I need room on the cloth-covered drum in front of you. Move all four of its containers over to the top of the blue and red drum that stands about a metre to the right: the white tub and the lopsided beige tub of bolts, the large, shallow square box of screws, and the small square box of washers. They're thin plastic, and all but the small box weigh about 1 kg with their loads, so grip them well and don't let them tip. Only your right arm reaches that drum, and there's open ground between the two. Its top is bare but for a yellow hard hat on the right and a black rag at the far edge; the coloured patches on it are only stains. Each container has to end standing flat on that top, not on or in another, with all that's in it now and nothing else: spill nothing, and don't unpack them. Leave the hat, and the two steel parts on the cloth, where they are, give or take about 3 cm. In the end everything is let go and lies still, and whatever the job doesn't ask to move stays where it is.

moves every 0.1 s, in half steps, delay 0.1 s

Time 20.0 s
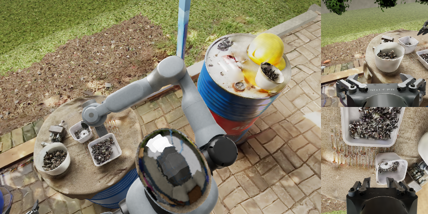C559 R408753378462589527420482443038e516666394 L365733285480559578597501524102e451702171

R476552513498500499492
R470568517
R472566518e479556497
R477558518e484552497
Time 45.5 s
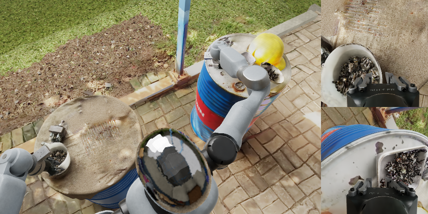C559 R608778498533586539511455589031e604680387 L381766326511597522567509427034e380675223

hold
hold
hold
hold
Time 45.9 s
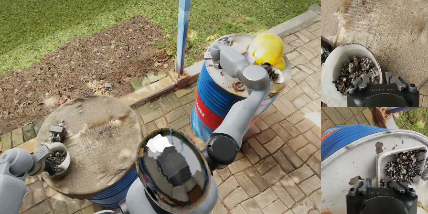C559 R608778498533586540511455589031e603680387 L381766326511597522567509427034e380674223

hold
hold
hold
hold
L500500500500500500467
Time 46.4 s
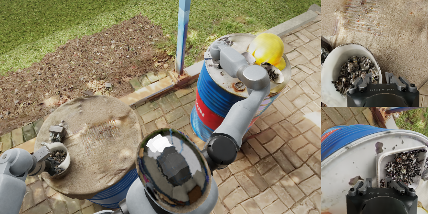C559 R608778498533586540511455589031e603680387 L381766326511597522567509427034e380674223

L500500500500498500467
L500500500500500500479
hold
L498498504
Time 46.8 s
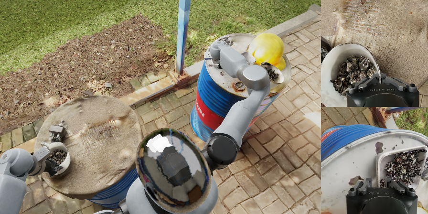C559 R608778498533586540511455589031e603680387 L381766326511597521567508427004e380674223

hold
L499488502
L500478500
L506460496
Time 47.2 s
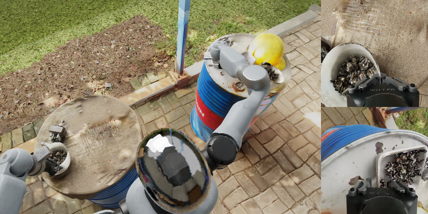C559 R608778498533586540511455589031e603680387 L381766325512597520567507426004e380674223

L509444500
L512448503
L510460502
L505478502
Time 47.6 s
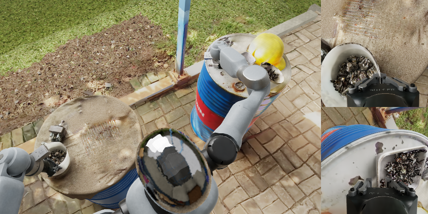C559 R608778498533586540511455589031e603680387 L384758323512597520567507426004e381675220

L499488506
L497490507
L497490507
L497490507
L497490507
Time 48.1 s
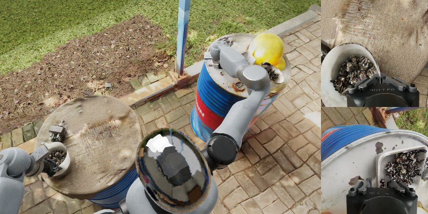C559 R608778498533586540511455589031e603680387 L385757323512597520567507426004e382676219

L495492506
L498496504
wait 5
L512500508500494500497
L526502514501490498497
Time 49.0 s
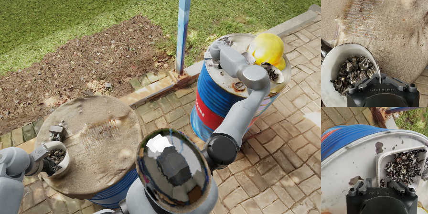C559 R608778498533586540511455589031e603680387 L384756324511597522568509427004e382674220

L556504527502486496497
L575508534502480496498
L586506537503472499497e532292585
L585508534502464501497e538322594
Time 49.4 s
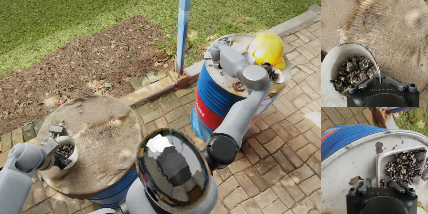C559 R608778498533586540511455589031e603680387 L397756332512596526576508435004e382660227

L593514538501462498497e532376598
L604514543502464496497e519426599
L605516543502468496497
L603514544504474495497
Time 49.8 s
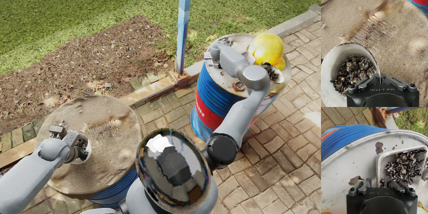C559 R608778498533586540511455589031e603680387 L415757342506595532591508459004e387637246

L582520537504480495497
L563528531503484497497e534458599
L533538515501490498497e534460584
L508542501
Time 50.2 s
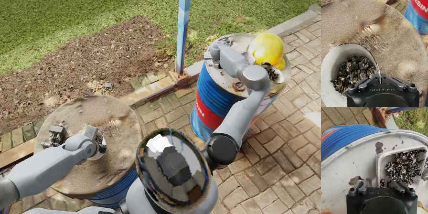C559 R608778498533586540511455589031e603680387 L431760350504593536596506472004e390632263

L494540495
L496530498e510496531
L495516502e512490523
L494506499
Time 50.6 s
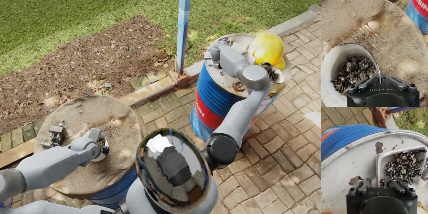C559 R608778498533586540511455589031e603680387 L432766350504593536596506473004e392630271

L494504499
L494504499
L494504499
L494504499
L496504498
L496504498
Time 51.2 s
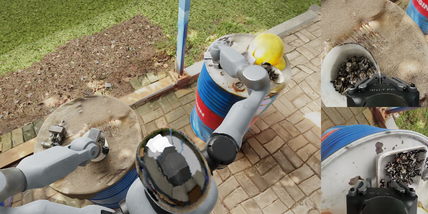C559 R608778498533586540511455589031e604680387 L432767350504593536596506473004e393630272

L499504497
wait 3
R494486495 L499502497499500502530
R490472489 L499502497499500502530
R474452471497498501500 L503502497498500499523
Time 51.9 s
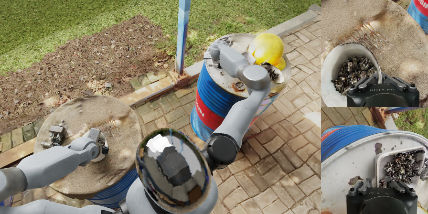C559 R607776498533585540510454588031e605679386 L431767351503593536596507473018e393629272

R463438457 L505500498499500497506e514486508
R428432441496488505500 L503500497e517482512
R405436428494478508500
R388450418491474509500
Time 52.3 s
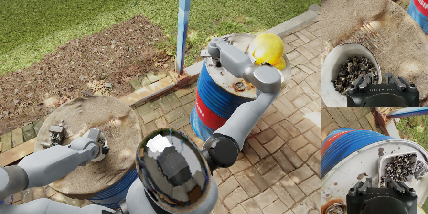C559 R598764489530586540506457590031e611675381 L431767350503593536596507473032e394628273

R381460413491472511500
R379464412489470510500
R384464412489468510500 Le513486510
R383462414489468510500 L500486496e518478495
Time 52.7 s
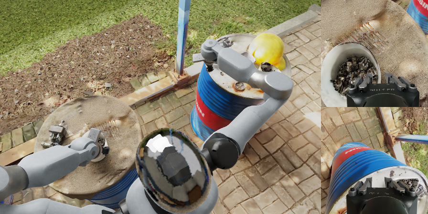C559 R575756472517591538490463592031e618675374 L432767350504593536596506473032e395627272

R384466412490470508500 L497470488
R382468411490470508500 L497442479
R383470410488468508500 L496420470
R385470410488468508500 L487416461504498500500
